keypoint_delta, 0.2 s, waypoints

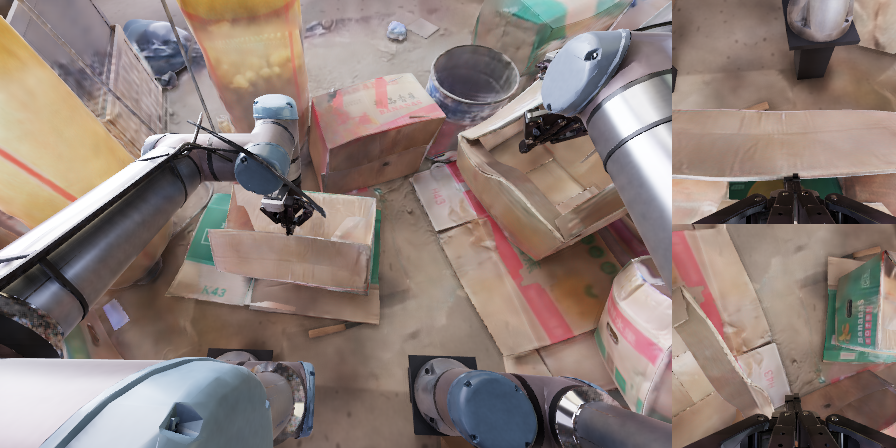R 378 440 378, -14 98 15, -99 -15 6, 0. L -126 637 279, -5 93 -35, -99 0 14, 1. Camera 945, -1 91 42, 100 1 0

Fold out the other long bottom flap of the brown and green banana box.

R500500500496500501505501500 L496486478505501502497501503
